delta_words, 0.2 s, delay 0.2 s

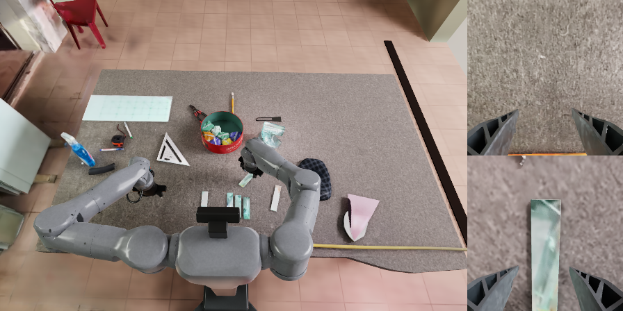R 93 1269 630, 1 100 1, 76 0 -65, 48. L -351 1166 458, 0 100 0, 100 0 -1, 50. Camera 1303, 1 86 50, 100 -1 0

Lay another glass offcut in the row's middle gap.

R down 19 near 2 tipaway 0 close 5 L right 0 tipaway 0 open 1
